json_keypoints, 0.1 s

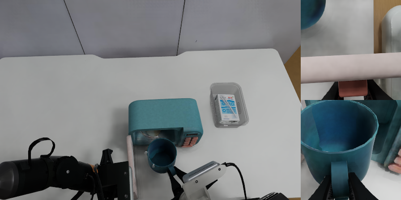R 123 -100 113, 78 38 -51, 44 -90 1, 13. L 101 33 98, -3 -49 -87, -100 -4 6, 19. Camera 11 -30 720, 49 -3 -87, -6 -100 0
{"right": {"points": [29.8, -145.5, 173.4, 115.4, -85.3, 112.3, 130.2, -115.2, 112.7]}, "left": {"points": [105.2, 92.3, 202.6, 82.0, 32.3, 99.5, 120.8, 33.7, 97.3]}}

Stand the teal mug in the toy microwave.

{"right": {"points": [30.3, -141.0, 164.8, 122.3, -88.9, 107.0, 130.5, -107.1, 107.2]}, "left": {"points": [105.3, 92.2, 202.5, 82.9, 32.4, 99.2, 119.9, 33.8, 97.0]}}
